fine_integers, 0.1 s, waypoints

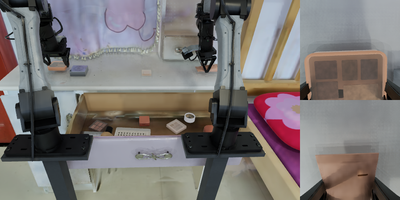R 435 -297 31, -2 -14 -99, 100 -1 -2, 50. L 458 343 33, 27 -3 -96, -3 -100 2, 73. Camera -411 -3 413, 84 -5 -55, -5 -100 3
43465,-29692,3126,21736,21453,-1663,4963,45815,34298,3289,30863,-402,4287,7299

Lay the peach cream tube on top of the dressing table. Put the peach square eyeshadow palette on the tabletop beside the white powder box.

43776,-30216,2355,21655,21420,-1735,3944,46704,34812,2370,30836,-208,4851,6206
